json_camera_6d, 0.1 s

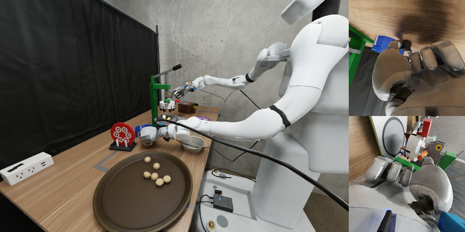R -13 -157 952, -45 49 -75, 69 -35 -64, 35, tips -22 -134 245, -18 -179 245, -3 -140 142, 17 -141 135, 35 -148 125. L -178 139 775, -25 57 78, -92 11 -37, 18, tips -57 151 221, -57 180 223, -30 149 127, -9 151 124, 10 157 116. Camera 407, -1 -94 -34
{"right": {"position": [-0.013, -0.157, 0.952], "rotation": [0.570, 0.801, 0.180, 0.687, -0.345, -0.639], "gripper": 0.035, "thumb": [-0.022, -0.134, 0.245], "index": [-0.018, -0.179, 0.245], "middle": [-0.003, -0.140, 0.142], "ring": [0.017, -0.141, 0.135], "little": [0.035, -0.148, 0.125]}, "left": {"position": [-0.178, 0.139, 0.775], "rotation": [0.302, 0.815, -0.494, -0.921, 0.114, -0.374], "gripper": 0.018, "thumb": [-0.057, 0.151, 0.221], "index": [-0.057, 0.180, 0.223], "middle": [-0.030, 0.149, 0.127], "ring": [-0.009, 0.151, 0.124], "little": [0.010, 0.157, 0.116]}}

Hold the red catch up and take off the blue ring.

{"right": {"position": [-0.022, -0.148, 0.927], "rotation": [0.571, 0.800, 0.184, 0.692, -0.348, -0.633], "gripper": 0.033, "thumb": [-0.022, -0.134, 0.245], "index": [-0.018, -0.178, 0.245], "middle": [-0.003, -0.140, 0.142], "ring": [0.017, -0.141, 0.135], "little": [0.035, -0.148, 0.125]}, "left": {"position": [-0.178, 0.138, 0.776], "rotation": [0.302, 0.815, -0.494, -0.920, 0.114, -0.374], "gripper": 0.038, "thumb": [-0.061, 0.143, 0.224], "index": [-0.060, 0.187, 0.225], "middle": [-0.030, 0.149, 0.127], "ring": [-0.009, 0.151, 0.124], "little": [0.010, 0.157, 0.116]}}
